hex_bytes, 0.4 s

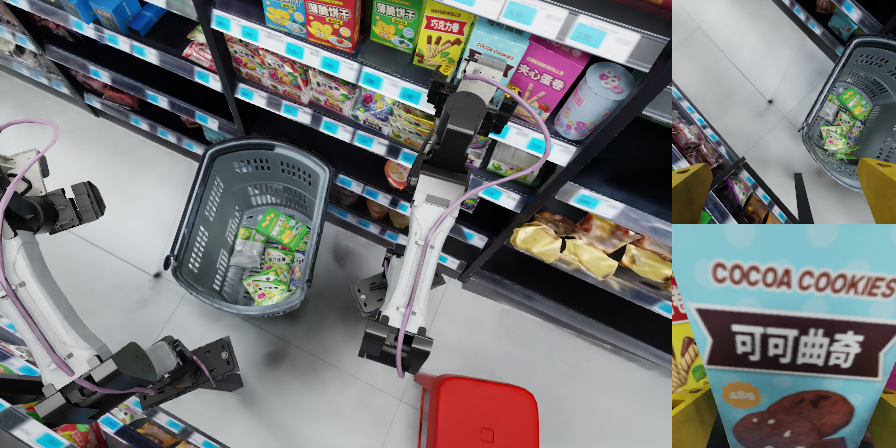R 245 589 519, 43 6 90, 90 -2 -43, 90. L -469 662 303, -21 86 46, 93 2 38, 94. Camera 865, 0 92 39, 100 0 0

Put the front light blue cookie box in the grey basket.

85C7CD7C68477F581A3DB800800800800800800000
